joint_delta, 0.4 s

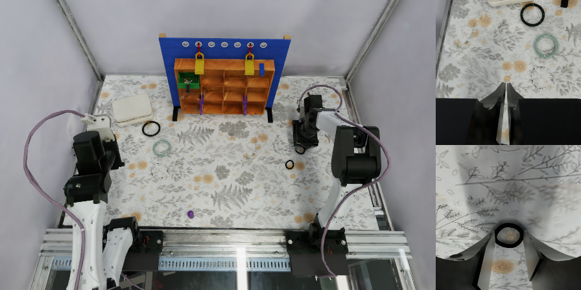R joints 0 111 70 -34 1 -1, 371 -309 16, 27 0 -96, 0 -100 0, 37. L joints 7 40 48 -43 0 0, 228 343 227, 81 13 -56, 15 -99 -2, 4. Camera -176 25 981, 50 0 -87, 0 -100 0

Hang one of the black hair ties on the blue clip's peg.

R536444559436531483486 L500500500500500500499
